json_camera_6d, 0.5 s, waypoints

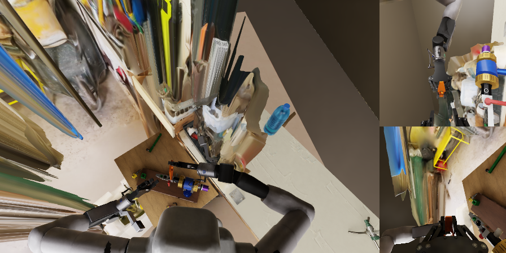R -82 169 1009, -90 -6 42, 40 26 88, 14. L -168 256 1019, 79 -60 -12, 36 29 89, 38. Camera 1202, 1 -47 -88
{"right": {"position": [-0.082, 0.169, 1.009], "rotation": [0.166, -0.963, 0.215, 0.396, 0.264, 0.879], "gripper": 0.014}, "left": {"position": [-0.168, 0.256, 1.019], "rotation": [0.496, 0.745, -0.447, 0.356, 0.294, 0.887], "gripper": 0.038}}

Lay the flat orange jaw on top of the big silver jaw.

{"right": {"position": [-0.094, 0.178, 1.014], "rotation": [0.155, -0.958, 0.243, 0.379, 0.285, 0.880], "gripper": 0.000}, "left": {"position": [-0.168, 0.257, 1.019], "rotation": [0.496, 0.745, -0.447, 0.356, 0.295, 0.887], "gripper": 0.038}}
